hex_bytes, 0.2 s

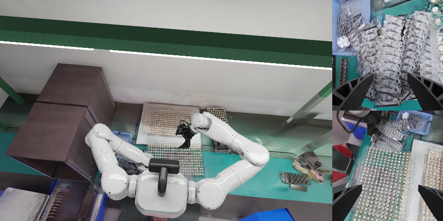R 119 1130 504, -47 88 -8, -17 0 99, 89. L -183 1348 421, -34 90 26, 91 39 -14, 64. Camera 1457, 2 84 54, 100 -3 0

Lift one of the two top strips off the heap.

80080080080080080001C7F47F08548037FB8014A5
